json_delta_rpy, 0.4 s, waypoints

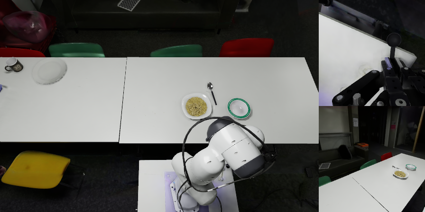R 131 -272 36, -4 9 -99, 40 -91 -10, 10. Camera -123 156 1364, 45 0 -89, -1 -100 0

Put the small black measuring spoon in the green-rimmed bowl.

{"arm": {"position": {"x": 0.0, "y": -2.0, "z": 0.0}, "rotation": {"roll": -0.8, "pitch": -0.4, "yaw": 0.1}, "grip": 0.00}}
